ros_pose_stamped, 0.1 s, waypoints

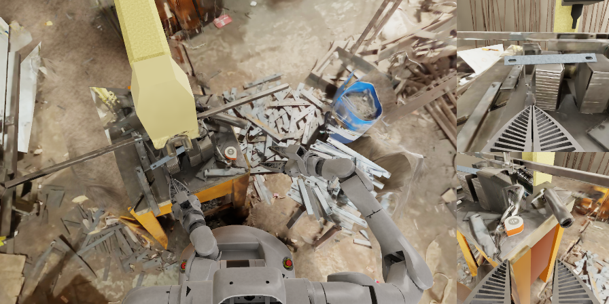R 515 -123 49, 43 66 -62, 85 -53 2, 69. L 418 244 41, 80 43 -42, 47 -88 0, 0. Camera 28 34 1241, 39 0 -92, -2 -100 0
right_pose: {position: {x: 0.5149, y: -0.1234, z: 0.0487}, orientation: {x: -0.784, y: -0.438, z: -0.388, w: 0.204}}
right_gripper: {position: 0.0688}
left_pose: {position: {x: 0.4182, y: 0.2442, z: 0.0407}, orientation: {x: -0.818, y: -0.204, z: -0.521, w: 0.132}}
left_gripper: {position: 0.0000}

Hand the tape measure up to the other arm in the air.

right_pose: {position: {x: 0.5344, y: -0.0560, z: 0.0645}, orientation: {x: -0.746, y: -0.505, z: -0.365, w: 0.235}}
right_gripper: {position: 0.0702}
left_pose: {position: {x: 0.4184, y: 0.2448, z: 0.0417}, orientation: {x: -0.819, y: -0.204, z: -0.520, w: 0.128}}
